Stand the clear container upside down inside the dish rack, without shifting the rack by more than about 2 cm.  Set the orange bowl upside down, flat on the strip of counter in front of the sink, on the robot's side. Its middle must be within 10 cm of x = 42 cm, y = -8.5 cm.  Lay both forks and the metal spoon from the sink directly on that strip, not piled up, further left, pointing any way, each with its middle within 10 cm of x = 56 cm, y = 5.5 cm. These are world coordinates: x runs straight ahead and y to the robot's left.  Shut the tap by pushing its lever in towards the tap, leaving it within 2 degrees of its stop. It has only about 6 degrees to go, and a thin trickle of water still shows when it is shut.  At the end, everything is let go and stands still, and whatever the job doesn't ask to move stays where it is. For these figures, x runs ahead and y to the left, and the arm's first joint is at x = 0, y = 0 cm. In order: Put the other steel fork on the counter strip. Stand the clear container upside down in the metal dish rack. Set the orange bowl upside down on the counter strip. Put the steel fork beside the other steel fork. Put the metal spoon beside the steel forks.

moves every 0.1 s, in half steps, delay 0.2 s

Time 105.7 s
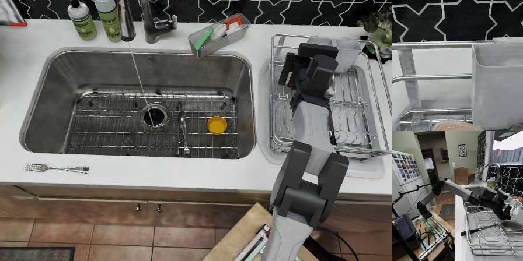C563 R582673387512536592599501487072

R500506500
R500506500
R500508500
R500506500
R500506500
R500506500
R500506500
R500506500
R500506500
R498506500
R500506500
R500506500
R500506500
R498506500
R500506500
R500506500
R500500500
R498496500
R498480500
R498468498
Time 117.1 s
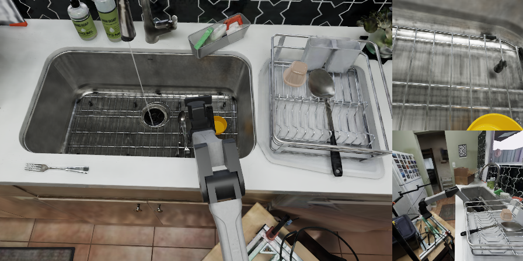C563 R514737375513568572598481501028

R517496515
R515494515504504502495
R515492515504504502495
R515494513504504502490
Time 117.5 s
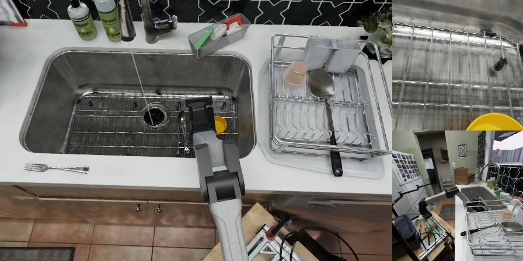C563 R515739375513568572598481500028

R513496509502504500490
R508500506502502500495
R502500504500500500495
R500500500500500500493
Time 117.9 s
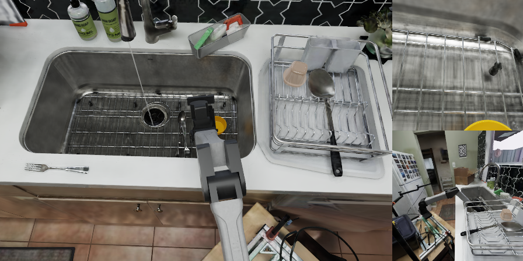C563 R516738376514567573598481499008

R500500502500500500495
hold
hold
hold
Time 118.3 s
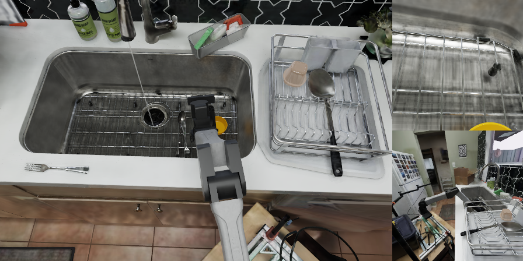C563 R516738377514567573598481499004

R500500498500500500505
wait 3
R500496498
R500490498
R500474498
R500458498
R498420494
R494380492
R477338491506498502500
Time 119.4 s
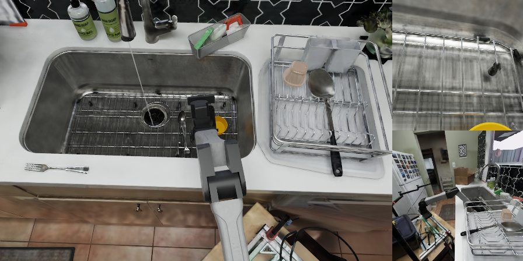C563 R517738376514568572598481499004

R475346513514498503500
R467330510518500503500
R447336483514498503500
R433338454508496502500
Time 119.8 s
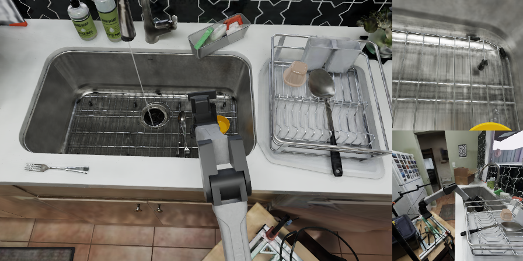C563 R517728372515571569598480500004

R442372469510496501500
R444366471512498503500
R452362459510500501500
R446352439508500502500
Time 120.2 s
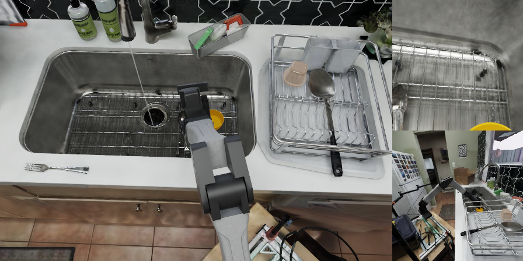C563 R510710367513570570598480501004

R452372463512500503500
R446368459514500503500
R444384435510500503500
R439388407506500502500
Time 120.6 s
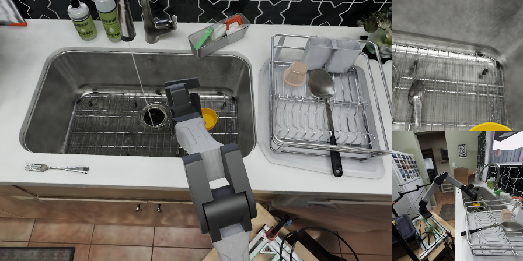C563 R503696359512570570598480502004

R433400410510500503500
R439412419512500505500
R451430421510502505500
R472448439506504504500
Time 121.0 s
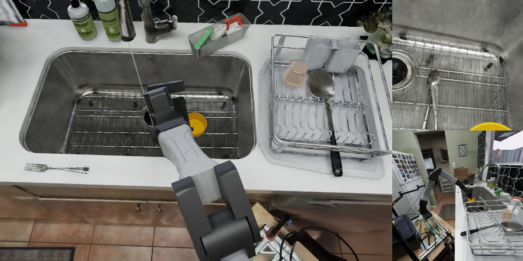C563 R494684348512570570598479504004

R472458437506504504500
R468462432508504504500
R461462416508502504500
R464460434508500504500
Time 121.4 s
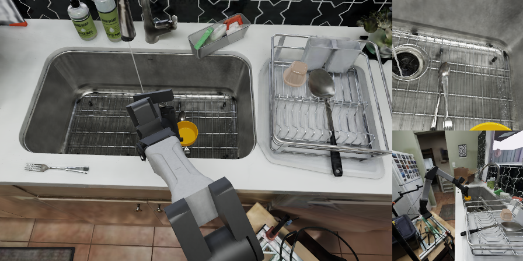C563 R487679338511570571598480504004

R466460436508502506500
R470464432510504505500
R465468418508504504500
R468468434508502506500
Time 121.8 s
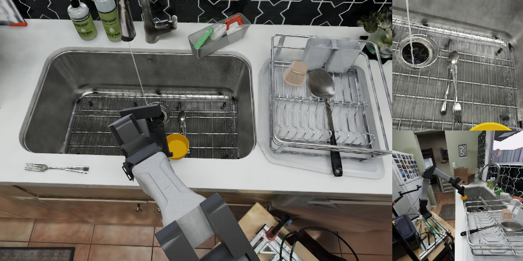C563 R481679326511570571598479505004

R473474441508502506500
R481480447508504506500
R483486445508504506500
R483486449508502506500
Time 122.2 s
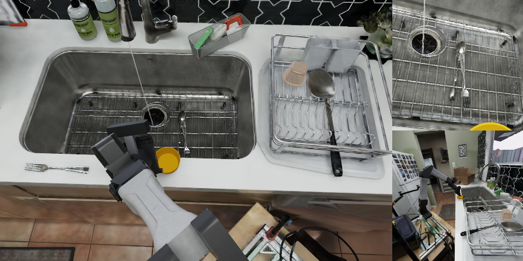C563 R475679317511570571598479506004

R492488462508502506500
R497488476508502506500
R499488484508502508500
R497488486508502508500
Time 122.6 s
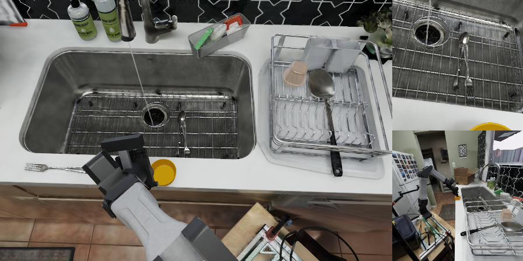C563 R473682309512570571597478505004

R495488484506500506500
R495490484506500506500
R495492486506500506500
R497496486504500504500
